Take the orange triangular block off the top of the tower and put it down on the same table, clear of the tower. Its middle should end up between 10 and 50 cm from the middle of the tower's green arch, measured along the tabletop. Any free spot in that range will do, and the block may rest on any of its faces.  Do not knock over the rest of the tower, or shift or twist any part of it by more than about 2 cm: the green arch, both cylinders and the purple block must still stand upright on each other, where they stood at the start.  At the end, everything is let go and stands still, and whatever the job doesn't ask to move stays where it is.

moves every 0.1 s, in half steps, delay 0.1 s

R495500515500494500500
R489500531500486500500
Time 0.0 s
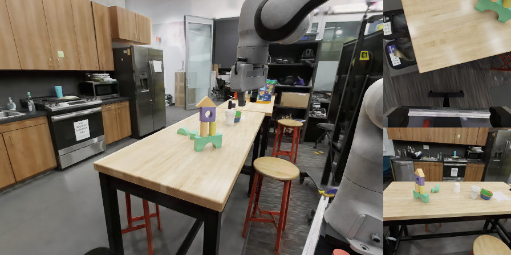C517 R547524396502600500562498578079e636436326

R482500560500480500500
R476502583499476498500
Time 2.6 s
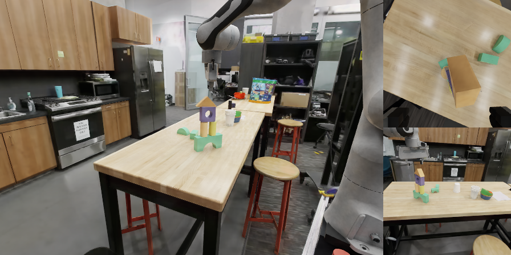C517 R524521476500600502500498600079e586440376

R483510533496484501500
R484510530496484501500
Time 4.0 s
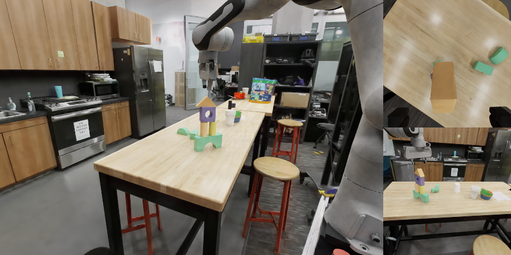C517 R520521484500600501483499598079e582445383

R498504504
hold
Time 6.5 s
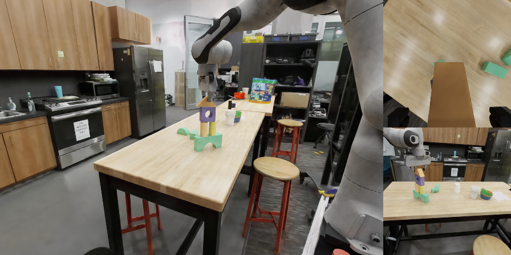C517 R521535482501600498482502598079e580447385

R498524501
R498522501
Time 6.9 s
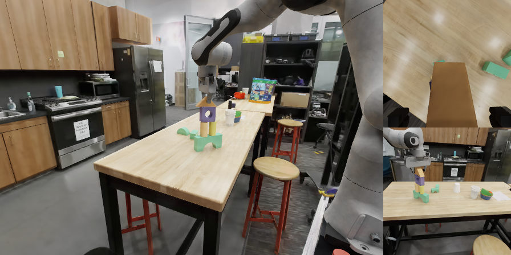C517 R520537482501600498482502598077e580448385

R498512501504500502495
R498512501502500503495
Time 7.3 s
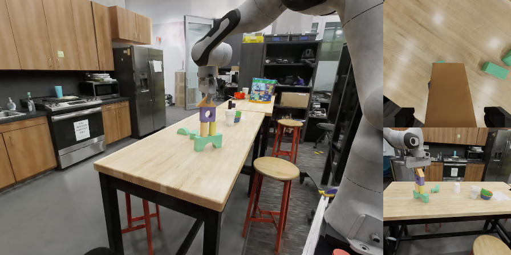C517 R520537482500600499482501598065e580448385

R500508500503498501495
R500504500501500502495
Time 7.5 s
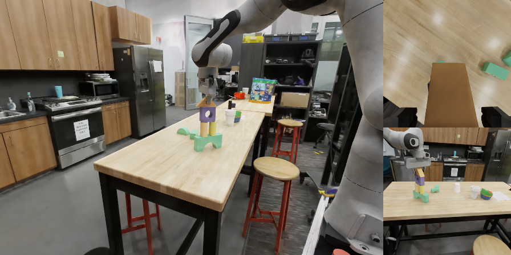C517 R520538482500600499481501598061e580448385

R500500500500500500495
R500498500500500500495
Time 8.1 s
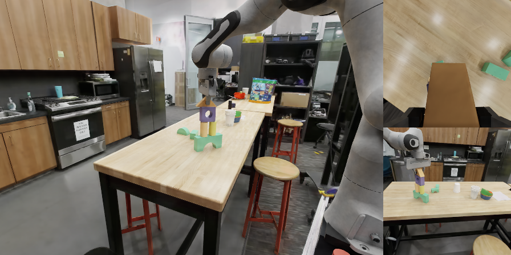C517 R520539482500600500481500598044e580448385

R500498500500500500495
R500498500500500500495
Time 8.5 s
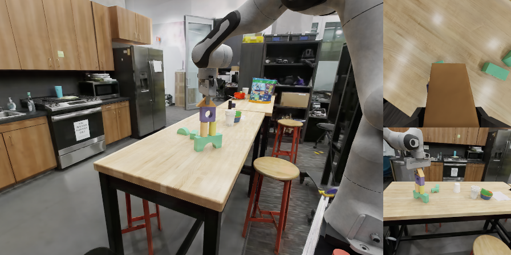C517 R520539482500600500481500598032e580448385

R500498500500500500495
R500498500500500500495
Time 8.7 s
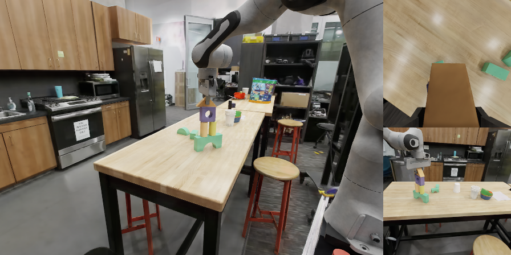C517 R520539482500600500481500598031e580448385

R500498500500500500508
hold
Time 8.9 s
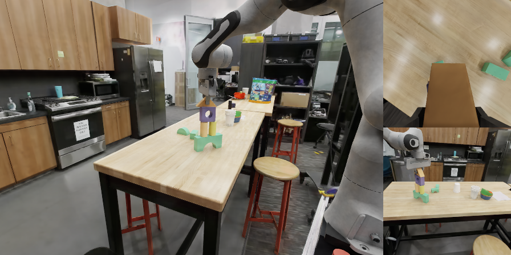C517 R520539482500600500481500598031e580448385

hold
hold
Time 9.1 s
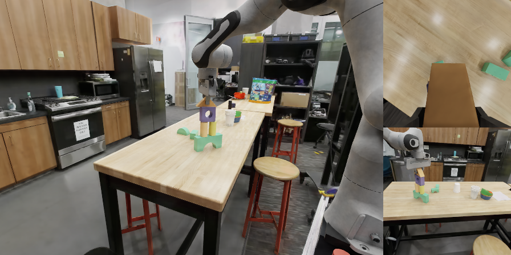C517 R520539482500600500481500598031e580448385

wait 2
R500484500
R499470498
R497452492
R496440486
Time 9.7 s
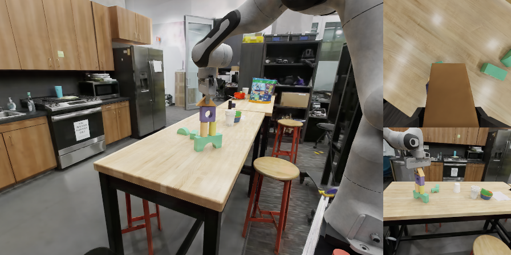C517 R520537482499600500481500598031e580447385

R494446480
R493456478
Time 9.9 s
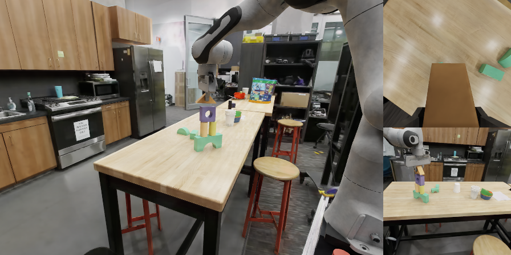C517 R519533482498600500481500598031e581447384

R498476482
R500490488
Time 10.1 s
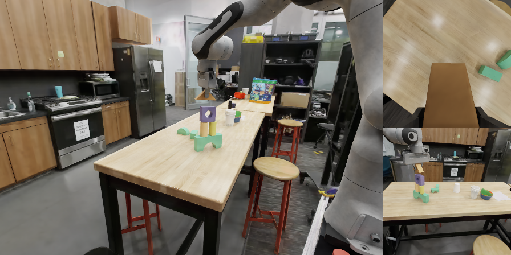C517 R519530481498600500480499598031e582446383

R503498491499502496500
R504500492498504494500
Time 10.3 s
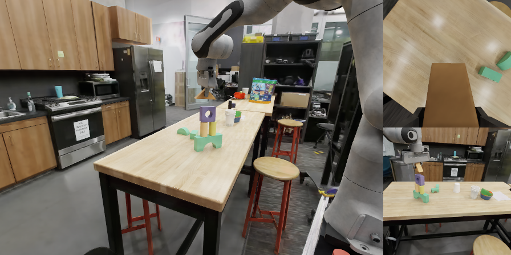C517 R518529480498600500480499598031e582445383

R504500492498504494500
R503500493499504496500
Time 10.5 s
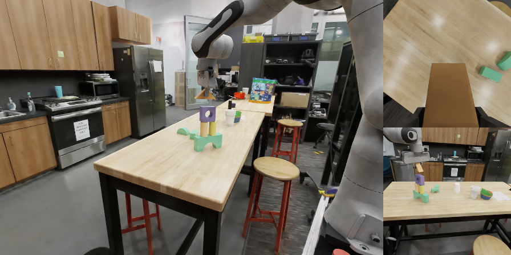C517 R518529480498600500480500598031e582445383

R502498496
R503498498
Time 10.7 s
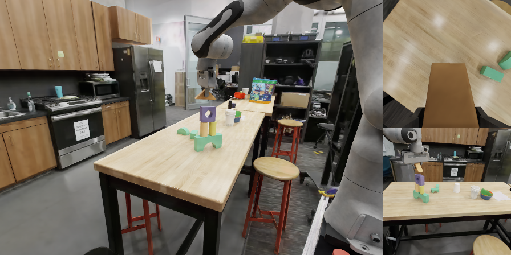C517 R518529479498600499481501598031e582445382

R504498499
R504498499
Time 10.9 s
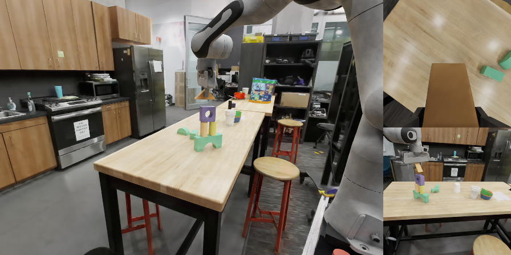C517 R518529479499600499482501598031e582445382

R503498501
R503498501
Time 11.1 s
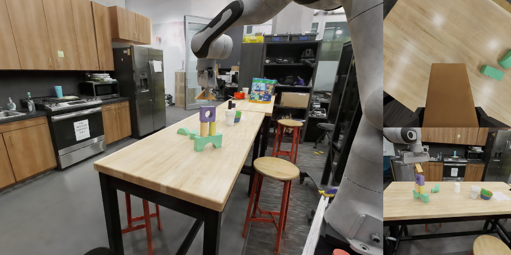C517 R518529479499600499482500598031e582445382

hold
hold
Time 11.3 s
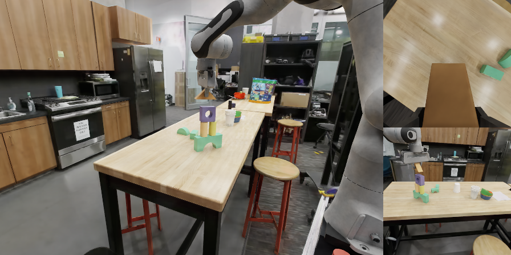C517 R518529479500600500482500598031e582445382

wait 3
R493500486
R484500472
R470502448
R462506427
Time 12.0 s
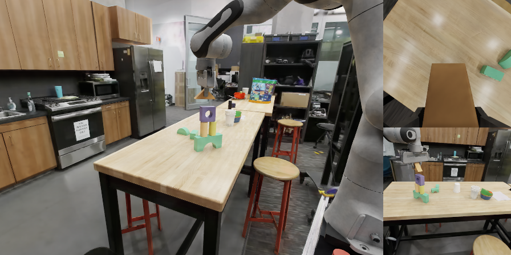C517 R517529478500600500482500598031e581445381

R466508429
R463514426
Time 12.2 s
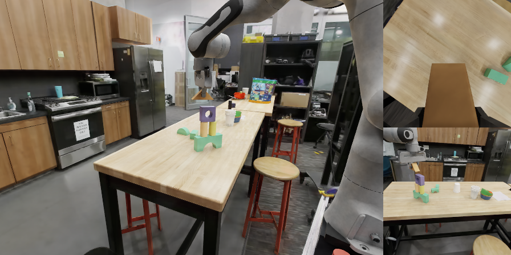C517 R513529471501600499482501598031e581444379

R463520426
R459526424
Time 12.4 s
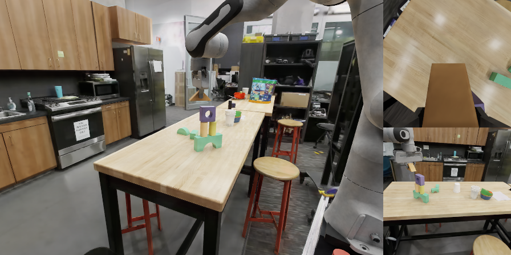C517 R511530467501600499482501598031e581443378

R473520444
R473528444
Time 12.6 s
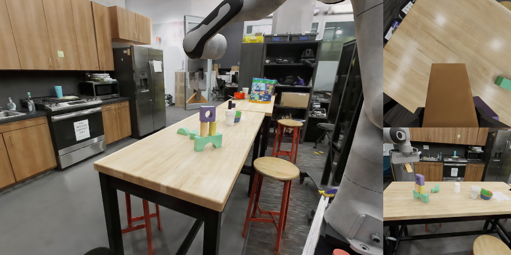C517 R507532462501600499482502598031e581442376

R471536445
R466546437
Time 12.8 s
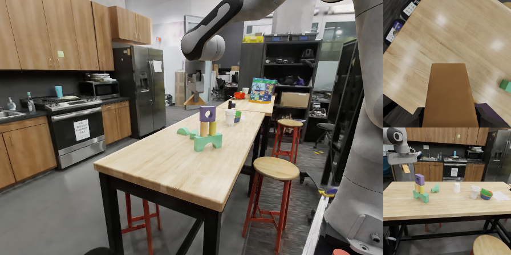C517 R505533458501600499482501598031e581442375

R474536450
R475544452
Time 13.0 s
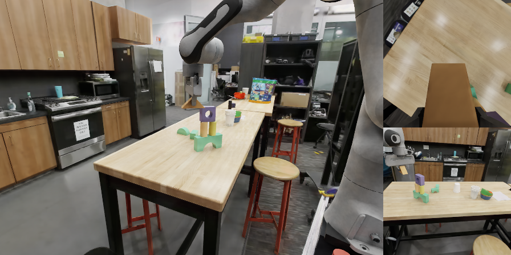C517 R503537453501600499482501598031e580442374

R476554456
R473566451
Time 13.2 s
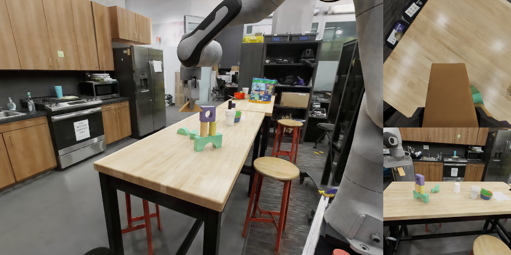C517 R501539449501600499481501598031e579442373

R477554465
R477566469
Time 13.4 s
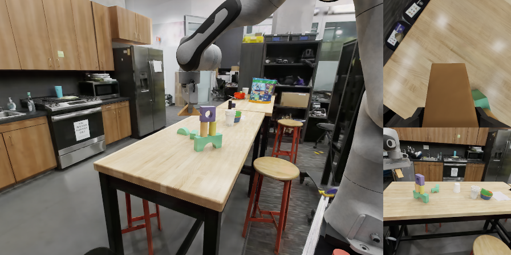C517 R499544444501600499481501598031e578442372

R476576478
R473592477
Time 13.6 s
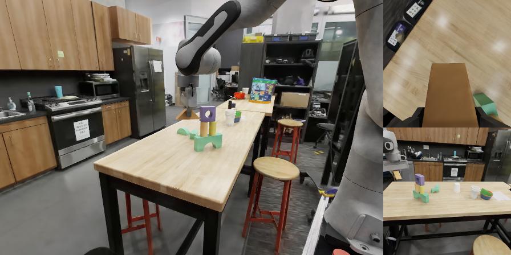C517 R498546442501600499481501598031e578442372

R476578485
R478584488
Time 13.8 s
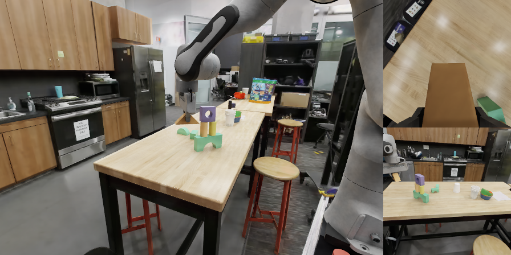C517 R497552440501600499481501598031e576443372

R477590491
R479600490
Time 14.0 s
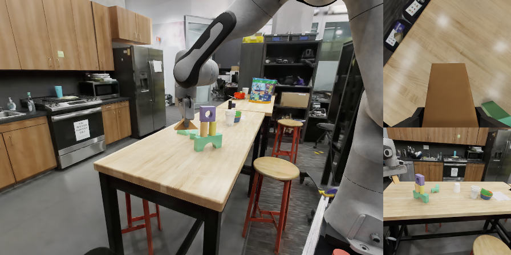C517 R496557439501600499481501598031e574445373

R481580493
R483586497
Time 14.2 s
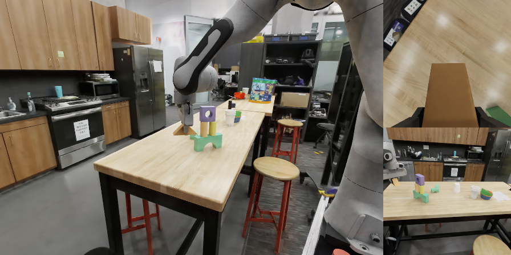C517 R495563437501600499481501598031e572447375

R484590498
R484600498
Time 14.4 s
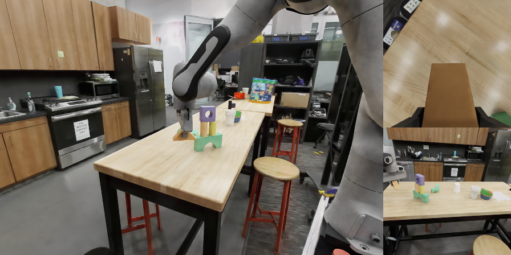C517 R495568437501600499481501598031e569449376

R486608500
R487604502
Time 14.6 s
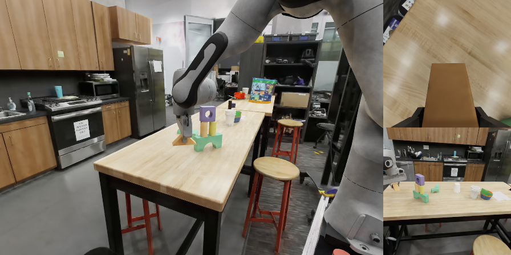C517 R494574436501600500481500598031e567451377

R486592504
R486570507
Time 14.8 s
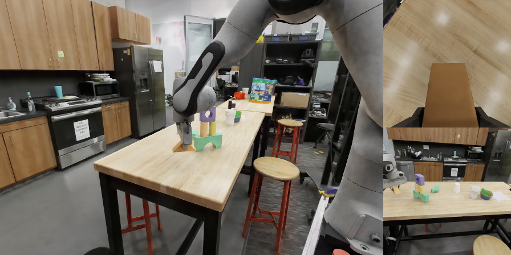C517 R495582435502600500481500598031e564455379

R483558511
R482548512
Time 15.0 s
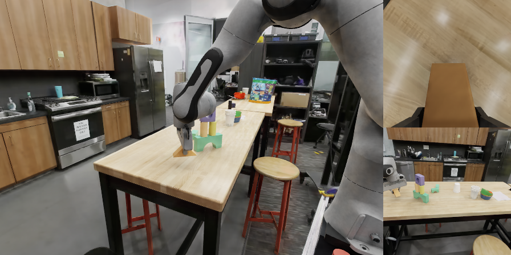C517 R495585435502600500480500598031e562457380

R480544513
R480544513
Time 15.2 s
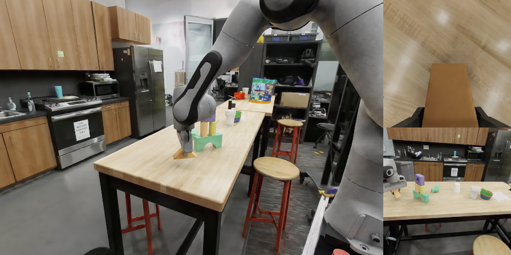C517 R495587435502600500480500598031e561458381

R482542512
R482538512
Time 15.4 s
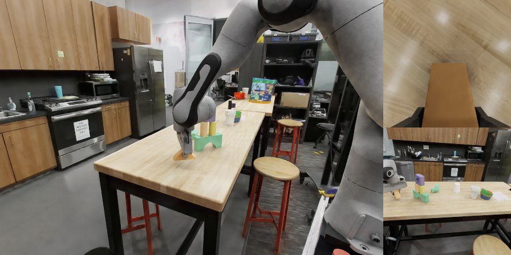C517 R495589435502600500480500598031e561459381

R482538512
R482538512
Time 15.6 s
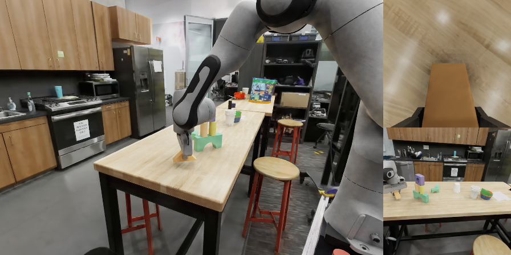C517 R495590435502600500480500598031e560460382

R482538512
R482532512
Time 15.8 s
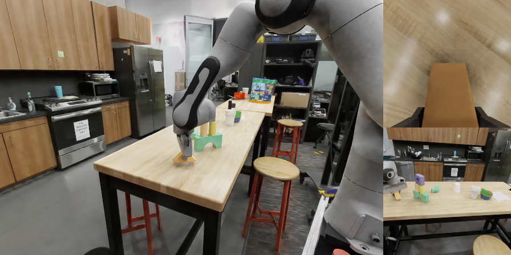C517 R495592435502600500480500598031e560460382

R482528512
R482524512
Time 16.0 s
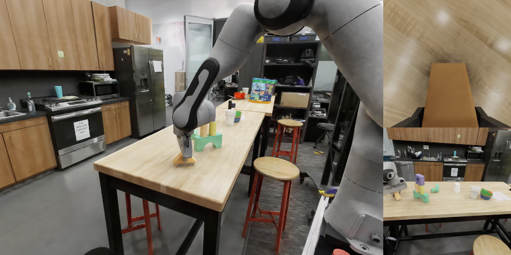C517 R495592435502600500480500598031e559461382

R483522511
R483520511
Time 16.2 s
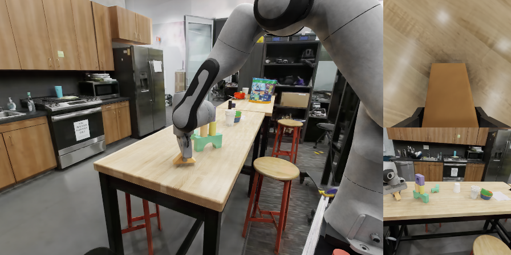C517 R495593435502600500480500598031e559461382

R484520513
R486520512
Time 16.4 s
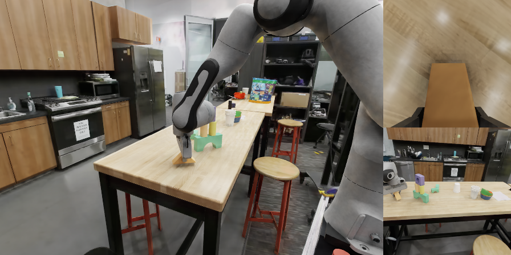C517 R494593435501600500480500598031e559462383

R491516508
R494510506
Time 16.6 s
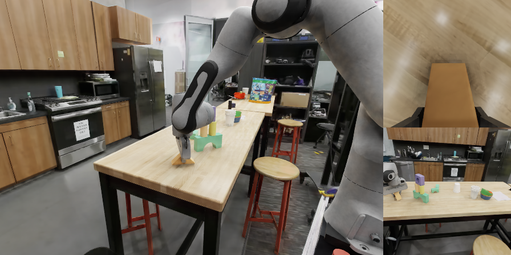C517 R493595436500600500481500598031e558463384

hold
R499496498
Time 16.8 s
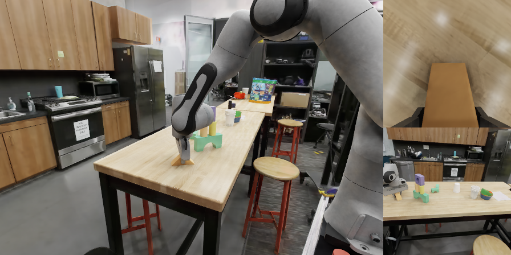C517 R493596437500600500482500598031e558464385

R499494496
R501494494
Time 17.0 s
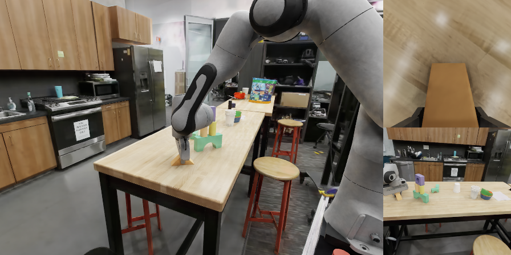C517 R493596437500600500482500598031e558464385

R502494496
R503494498
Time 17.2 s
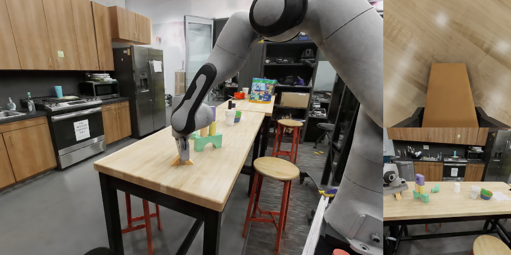C517 R492596437500600500482500598031e558464385

R503494498
R503494498
R503494498
R503494498
R503494498499498498540
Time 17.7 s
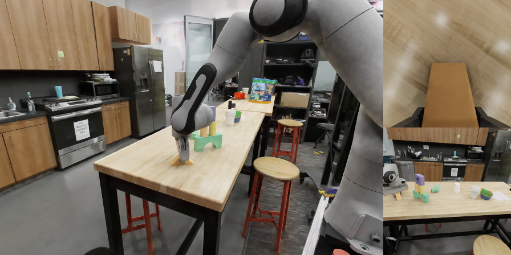C517 R492596437499600500482500598031e558464385

R503494498499498498540
R505496497499498498533
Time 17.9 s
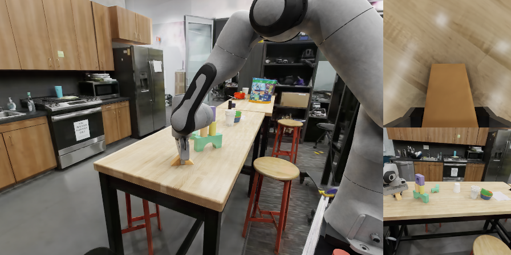C517 R492596437499600500482500598055e558464385

R505496497499498498512
R505498497
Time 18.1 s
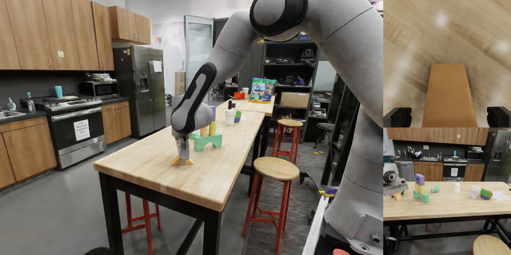C517 R492595437499600500482500598074e558464385

R505500497
R505500497
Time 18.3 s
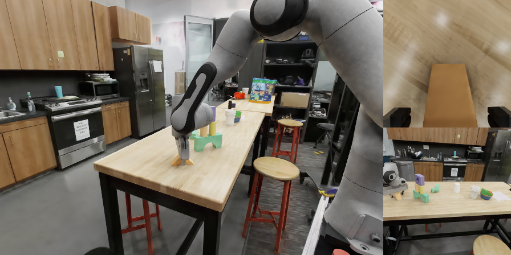C517 R492595437500600500482500598075e558464385

R503500498
R503484498
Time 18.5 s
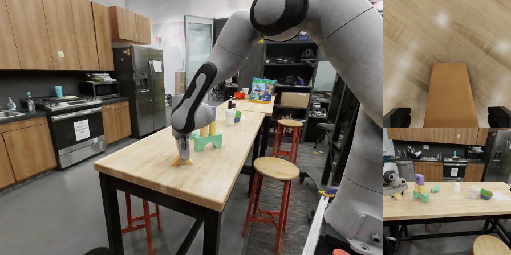C517 R493595437500600499481501598075e558464385

R502466499
R502432499
R502404499
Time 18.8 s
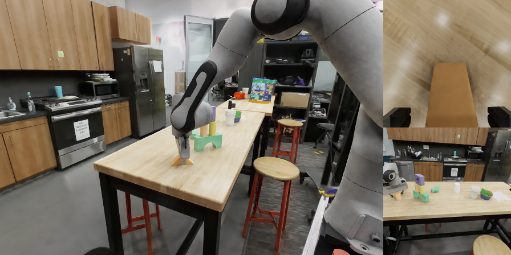C517 R492593436500600499481501598075e559463384

R503392498
R506392498
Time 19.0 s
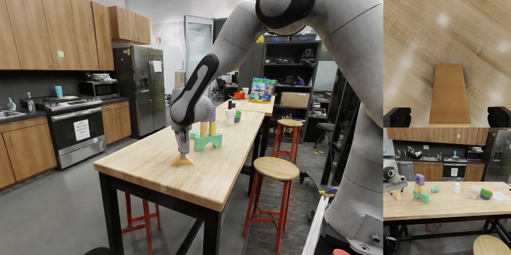C517 R492584437500600499481501598075e562458382

R508418497
R509444499
